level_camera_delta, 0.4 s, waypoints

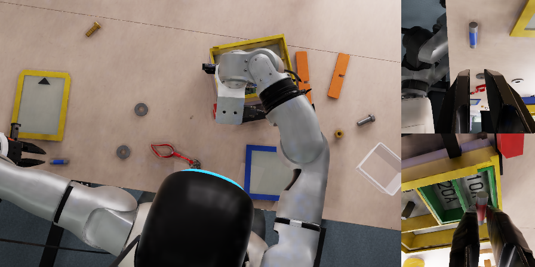R 58 832 264, -1 98 17, -100 -2 6, 9. L -326 851 109, 53 85 -3, 3 1 100, 14. Camera 920, 0 98 18, 100 0 0

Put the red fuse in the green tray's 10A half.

R501517499500500499491 L500500500500500500501
